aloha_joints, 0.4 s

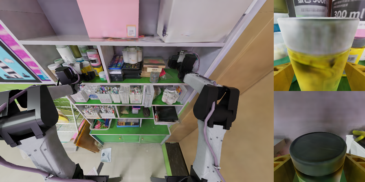R joints -8 132 117 16 -6 -1, 685 -314 370, 100 -3 2, -3 -100 0, 72. L joints 22 120 87 30 31 0, 595 394 310, 99 -14 -5, -14 -99 2, 83. Camera 42 7 610, 74 0 -67, 0 -100 1
[0.390, 2.101, 1.527, 0.522, 0.538, 0.001, 0.88, -0.132, 2.309, 2.051, 0.271, -0.096, -0.009, 0.76]

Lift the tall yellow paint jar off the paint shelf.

[0.389, 2.102, 1.524, 0.515, 0.525, 0.004, 0.85, -0.122, 2.444, 2.177, 0.233, -0.084, -0.006, 0.62]
